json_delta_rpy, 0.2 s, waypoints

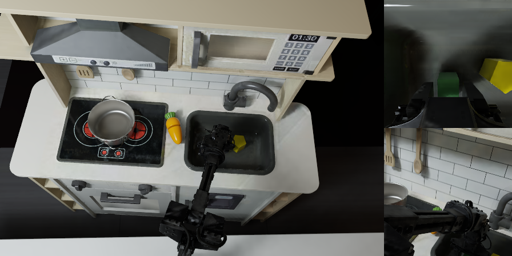R 353 -108 -34, 20 -2 -98, -5 -100 1, 40. Camera 0 0 843, 43 -5 -90, 0 -100 5

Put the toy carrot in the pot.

{"arm": {"position": {"x": -0.8, "y": -0.7, "z": 10.4}, "rotation": {"roll": 0.0, "pitch": 0.0, "yaw": 0.3}, "grip": 1.00}}
